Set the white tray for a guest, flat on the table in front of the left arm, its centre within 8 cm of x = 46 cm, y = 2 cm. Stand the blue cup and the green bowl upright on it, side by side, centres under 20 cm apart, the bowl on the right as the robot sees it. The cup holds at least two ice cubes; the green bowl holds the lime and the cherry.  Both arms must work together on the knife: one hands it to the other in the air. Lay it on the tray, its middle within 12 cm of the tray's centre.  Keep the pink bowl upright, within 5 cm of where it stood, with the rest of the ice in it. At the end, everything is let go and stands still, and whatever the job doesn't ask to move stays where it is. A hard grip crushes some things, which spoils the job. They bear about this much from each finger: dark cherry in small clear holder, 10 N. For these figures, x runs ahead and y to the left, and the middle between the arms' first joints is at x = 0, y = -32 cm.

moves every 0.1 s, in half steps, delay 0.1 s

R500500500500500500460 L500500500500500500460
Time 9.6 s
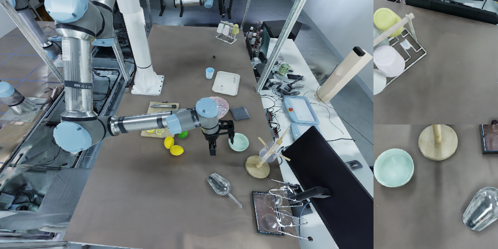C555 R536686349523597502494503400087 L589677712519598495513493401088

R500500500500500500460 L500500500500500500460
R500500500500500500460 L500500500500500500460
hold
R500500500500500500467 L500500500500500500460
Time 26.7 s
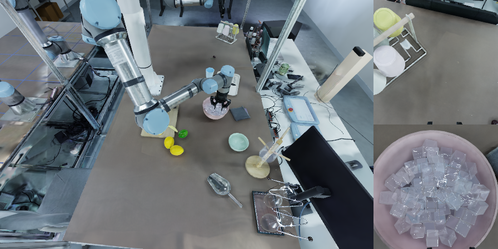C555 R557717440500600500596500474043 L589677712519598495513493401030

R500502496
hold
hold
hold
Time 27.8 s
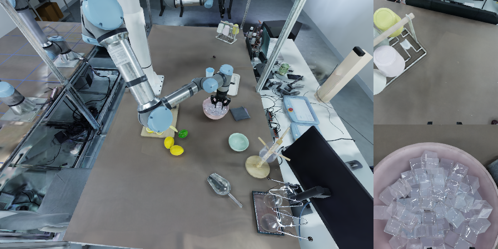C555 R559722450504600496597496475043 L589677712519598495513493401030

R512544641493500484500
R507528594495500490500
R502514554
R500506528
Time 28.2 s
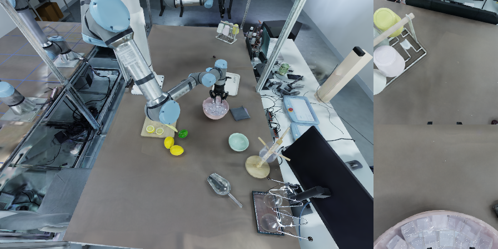C555 R562729468511599492596488475043 L589677712519598495513493401030

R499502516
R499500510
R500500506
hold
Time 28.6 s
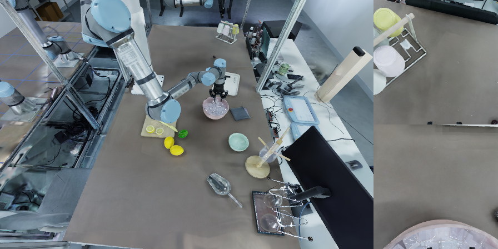C555 R562729471511599492596487476043 L589677712519598495513493401030

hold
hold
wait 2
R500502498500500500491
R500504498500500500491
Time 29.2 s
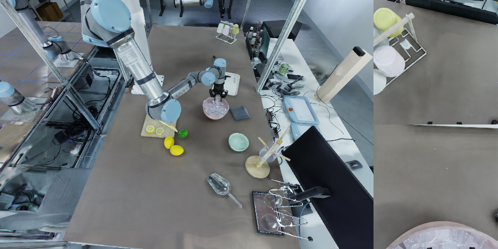C555 R562729471511599492596487476043 L589677712519598495513493401030

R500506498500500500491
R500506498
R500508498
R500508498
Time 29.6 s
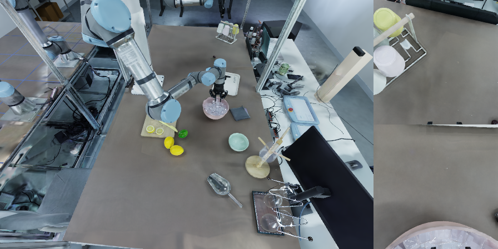C555 R562729471511599492596487476034 L589677712519598495513493401030

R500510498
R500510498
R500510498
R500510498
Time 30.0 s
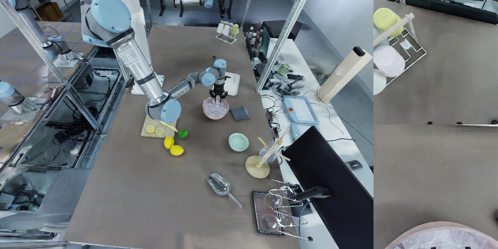C555 R562730471511599492596487476034 L589677712519598495513493401030

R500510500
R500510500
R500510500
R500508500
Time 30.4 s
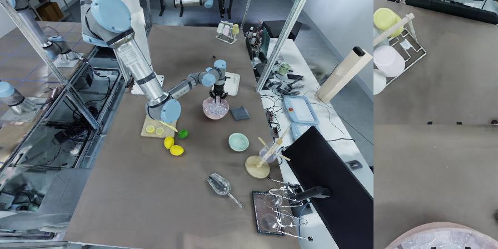C555 R562731471511599492596487476034 L589677712519598495513493401030

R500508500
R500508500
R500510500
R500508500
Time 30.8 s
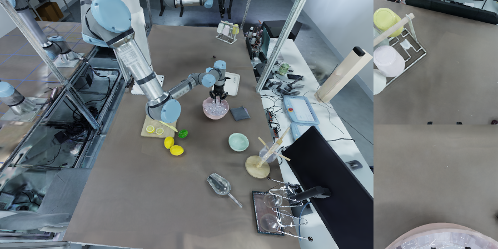C555 R562732471511599492596487476034 L589677712519598495513493401030

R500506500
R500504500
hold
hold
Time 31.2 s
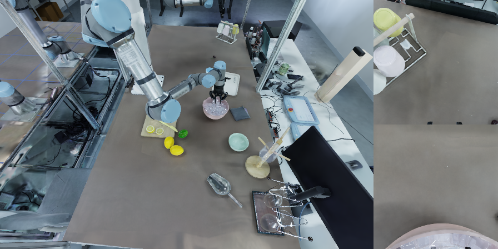C555 R562733471511599492596487476034 L589677712519598495513493401030

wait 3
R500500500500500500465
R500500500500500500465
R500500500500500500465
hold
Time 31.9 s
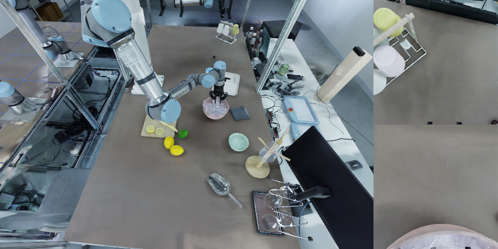C555 R562733471511599492596487476029 L589677712519598495513493401030

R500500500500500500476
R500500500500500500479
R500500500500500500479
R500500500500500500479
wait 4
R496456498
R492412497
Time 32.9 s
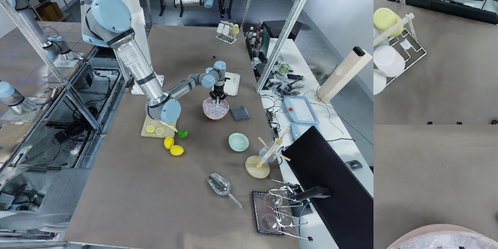C555 R562733471511599492596487476020 L589677712519598495513493401030

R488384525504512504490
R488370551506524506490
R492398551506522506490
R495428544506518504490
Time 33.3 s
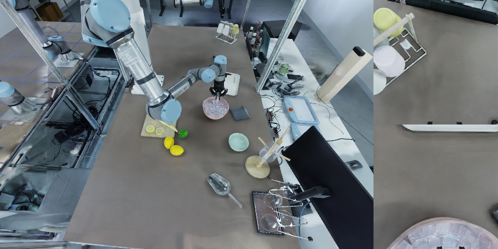C555 R561722473510599492595488472020 L589677712519598495513493401030

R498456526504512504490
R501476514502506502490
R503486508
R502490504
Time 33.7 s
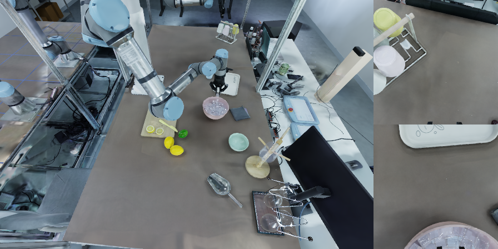C555 R560716477508600494594491466020 L589677712519598495513493401030

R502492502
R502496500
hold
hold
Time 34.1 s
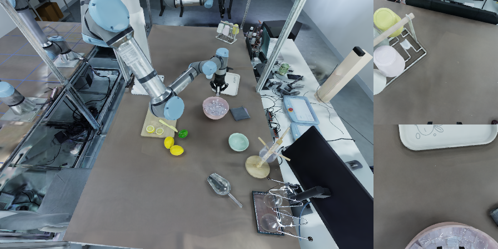C555 R560715477508600494593491465020 L589677712519598495513493401030

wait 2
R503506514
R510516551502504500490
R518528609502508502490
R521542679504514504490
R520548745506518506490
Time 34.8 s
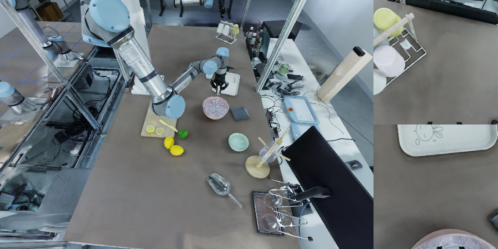C555 R562716482508600494593491464020 L589677712519598495513493401030

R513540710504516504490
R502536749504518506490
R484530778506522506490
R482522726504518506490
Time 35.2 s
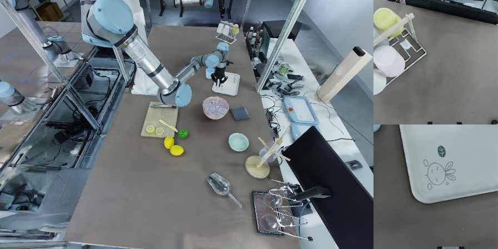C555 R564721509505600496590493457020 L589677712519598495513493401030

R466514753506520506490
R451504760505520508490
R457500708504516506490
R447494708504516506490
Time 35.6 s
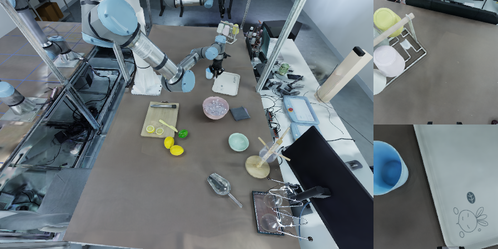C555 R561723539503600498587497450020 L589677712519598495513493401030

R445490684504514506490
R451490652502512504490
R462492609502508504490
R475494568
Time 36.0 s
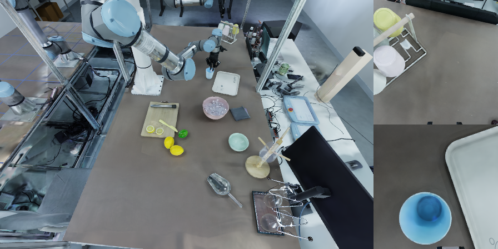C555 R556722561501600500583499445020 L589677712519598495513493401030

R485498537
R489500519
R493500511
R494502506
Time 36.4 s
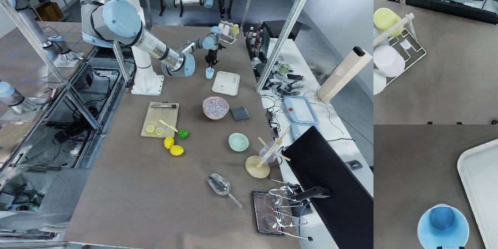C555 R554721567500600500583500444020 L589677712519598495513493401030

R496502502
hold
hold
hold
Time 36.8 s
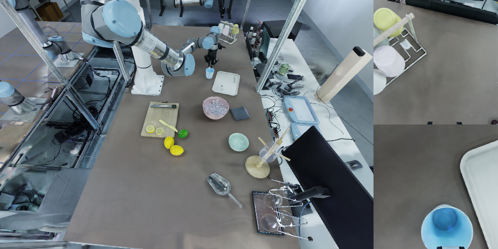C555 R553721568500600500583500444020 L589677712519598495513493401030

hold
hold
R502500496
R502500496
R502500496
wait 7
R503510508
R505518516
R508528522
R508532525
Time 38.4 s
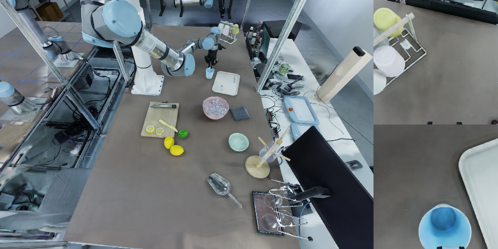C555 R553722568500600500582500443020 L589677712519598495513493401030

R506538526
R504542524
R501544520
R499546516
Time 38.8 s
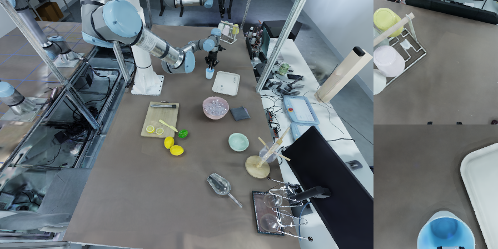C555 R555727570500600500582500443020 L589677712519598495513493401030

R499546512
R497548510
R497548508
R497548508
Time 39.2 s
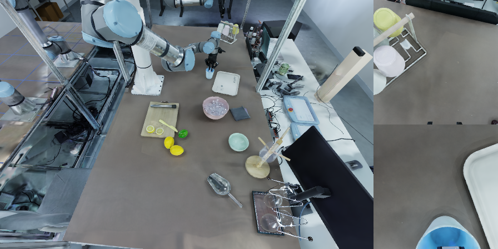C555 R555732571500600500582500443020 L589677712519598495513493401030

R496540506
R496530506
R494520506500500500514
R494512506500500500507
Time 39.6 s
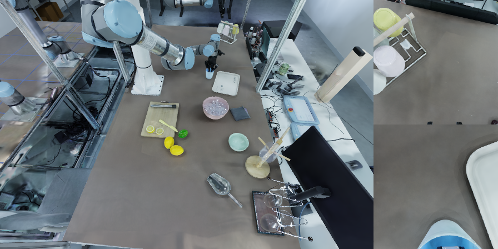C555 R555737571500600500582500443020 L589677712519598495513493401030

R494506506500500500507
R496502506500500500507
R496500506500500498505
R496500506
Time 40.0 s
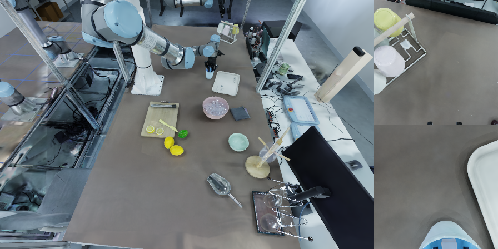C555 R555738571500600500582500443028 L589677712519598495513493401030

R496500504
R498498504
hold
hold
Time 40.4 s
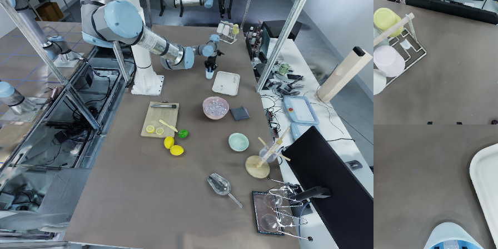C555 R555738572500600500582500443026 L589677712519598495513493401030

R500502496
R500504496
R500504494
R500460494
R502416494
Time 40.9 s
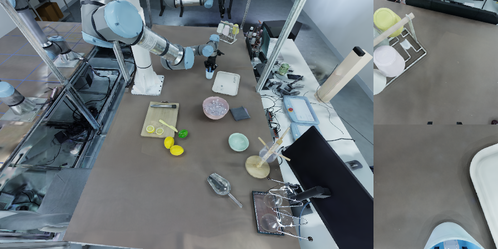C555 R555738572500600500582499443026 L589677712519598495513493401030

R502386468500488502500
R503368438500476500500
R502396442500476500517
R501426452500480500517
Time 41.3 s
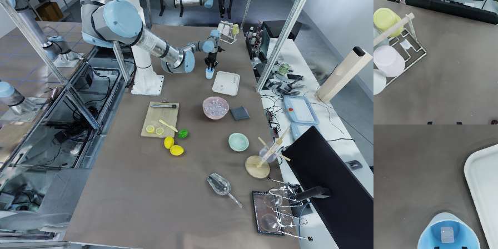C555 R554727569500600500584500446026 L589677712519598495513493401030

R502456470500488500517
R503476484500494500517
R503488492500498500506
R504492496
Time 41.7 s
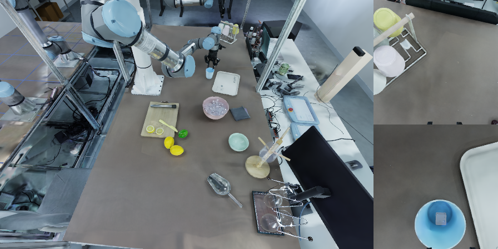C555 R554721565500600499588500452044 L589677712519598495513493401030

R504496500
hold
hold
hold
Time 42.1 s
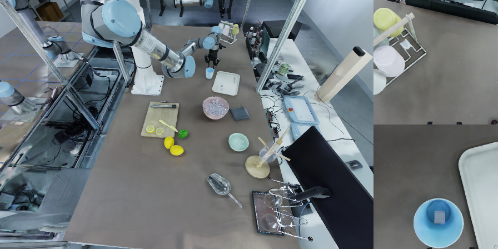C555 R554720564500600499588500452043 L589677712519598495513493401030

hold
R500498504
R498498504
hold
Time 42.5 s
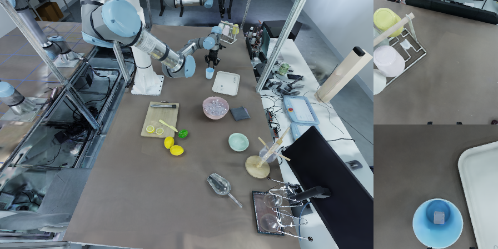C555 R555720564500600499588500452043 L589677712519598495513493401030

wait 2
R503502486
R516504443
R533508379500496500500
R549508298
R556502223498494500500
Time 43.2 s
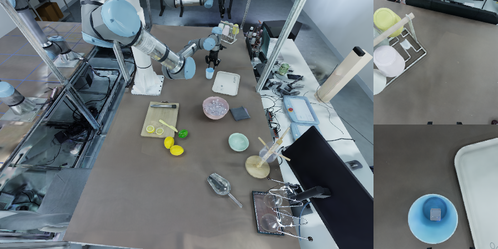C555 R556720559500600500588500453043 L589677712519598495513493401030

R545498264
R536486221498494500500
R521488290
R509474243
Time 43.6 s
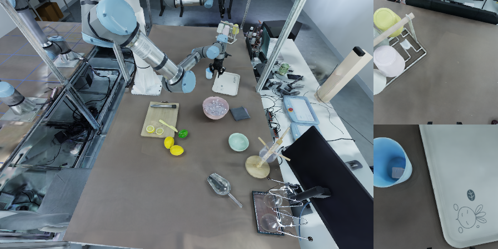C555 R562720530500600499589499455043 L589677712519598495513493401030

R491458204498496502500
R488462254
R468446230500496502500
R472458304
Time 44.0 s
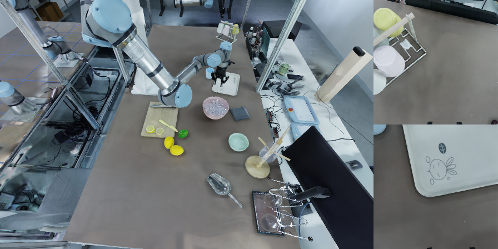C555 R563716499500600499590500456043 L589677712519598495513493401030

R454448287
R442440286502496500500
R435438294
R442446332
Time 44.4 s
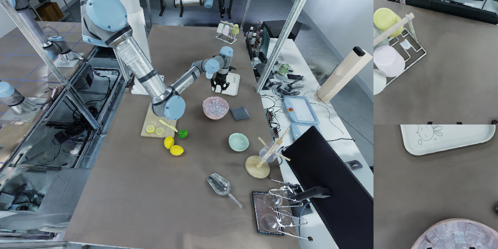C555 R558710474500600499591500458043 L589677712519598495513493401030

R455462383
R471476430
R483488461
R492494478
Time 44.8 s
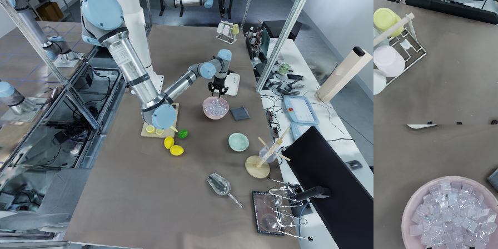C555 R552704458500600500591500459043 L589677712519598495513493401030

R495498488
R497500492
R500502494
hold
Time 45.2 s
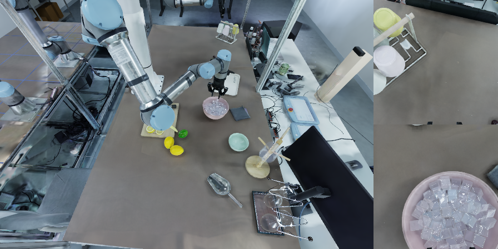C555 R551704456500600500591500459043 L589677712519598495513493401030

hold
hold
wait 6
R504526472
R508580411
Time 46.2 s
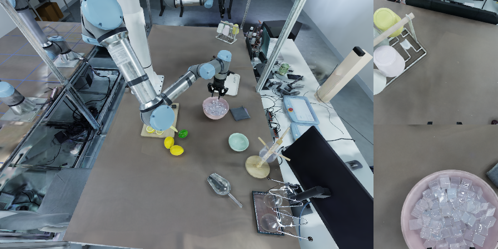C555 R552704456500600500591500459043 L589677712519598495513493401030

R507608379
R506596389
R502568418
R500540450
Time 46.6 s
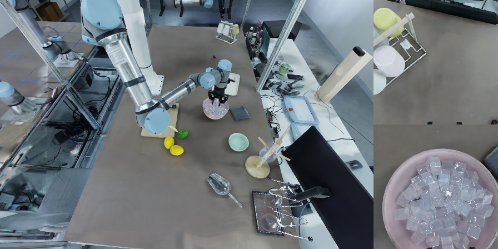C555 R553714445500600500591500459043 L589677712519598495513493401030

R498520472
R499510484
R499504492
R500502494
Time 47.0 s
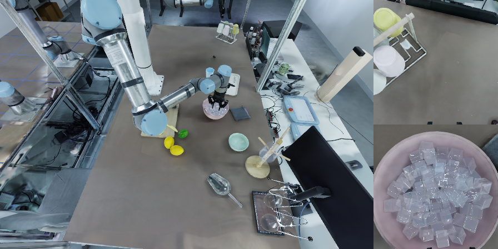C555 R553717441500600500591500459043 L589677712519598495513493401030

hold
hold
hold
hold
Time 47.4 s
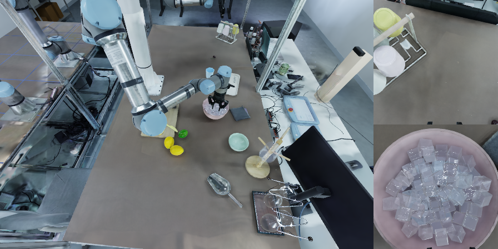C555 R553718440500600500591500458043 L589677712519598495513493401030

hold
R500500504500502500500
R503504510500510502500
R507510520498522502500
R512518529498536504500
R517526539496550506500
R520532549494562506500
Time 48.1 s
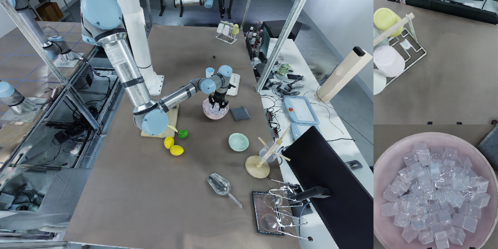C555 R554718442499600500587501451043 L589677712519598495513493401030

R522536557493574509500
R523540565493582509500
R523542571491586509500
R521540573489588509500
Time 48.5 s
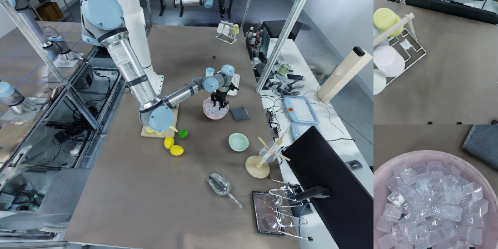C555 R556722448495600498570502428043 L589677712519598495513493401030

R519538575488588507500
R517536573488584507500
R515532567488578505500
R512528561488570505500
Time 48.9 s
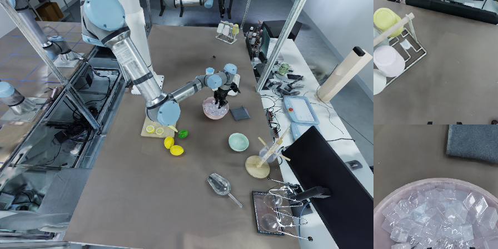C555 R559727456491600496539500408043 L589677712519598495513493401030

R510524551490558505500
R505518538492542503500
R502512526494526502500
R499508516496514502500
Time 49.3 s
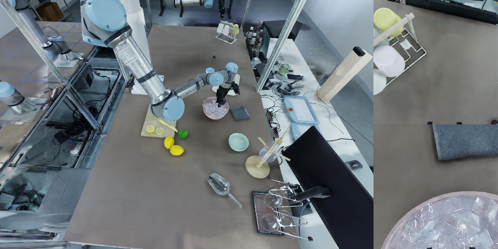C555 R560729462488599495515496401043 L589677712519598495513493401030

R499504510498508500500
R498504506
R498502504
hold
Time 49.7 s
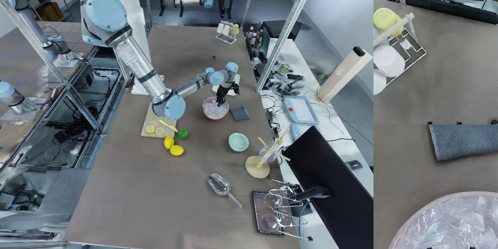C555 R560730464487599494510495401043 L589677712519598495513493401030

hold
hold
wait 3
R500502500500498500492
R500504500500498500492
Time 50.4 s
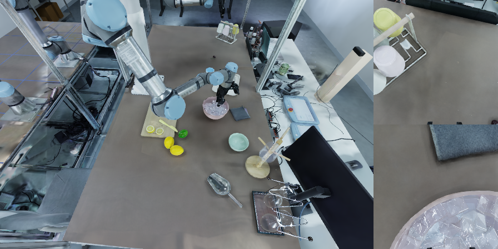C555 R560730464488599494510495401043 L589677712519598495513493401030

R500506498500500500492
R500508498
R500510498
R500510496
